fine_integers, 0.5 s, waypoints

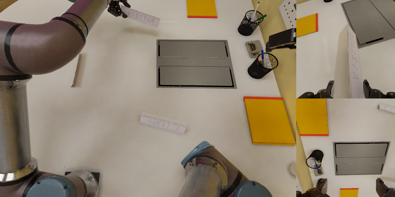R 374 -332 412, 46 3 -89, 0 100 4, 88. L 829 140 135, 3 -56 -83, -96 22 -19, 55. Camera 76 2 765, 39 2 -92, 2 -100 -1
37357,-33176,41151,134,26607,467,8759,82850,13960,13485,16374,-21813,6975,5545

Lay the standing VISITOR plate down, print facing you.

37359,-33175,41154,134,26606,467,8760,82935,15157,6125,18217,-18127,6614,3499
